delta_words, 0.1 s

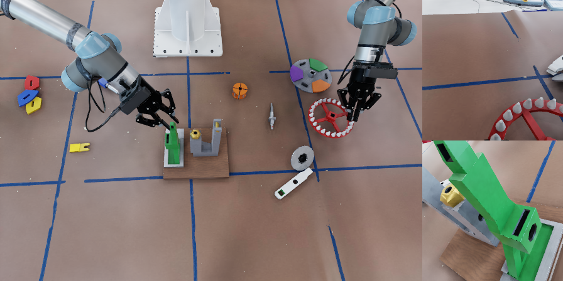R -90 732 406, 63 71 -32, -75 45 -49, 30. L 495 743 449, -6 70 -71, -100 0 8, 18. Camera 804, 4 90 43, 100 -4 0

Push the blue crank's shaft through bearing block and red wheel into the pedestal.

R left 4 down 1 away 4 ccw 1 tipleft 1 open 1 L right 1 close 18
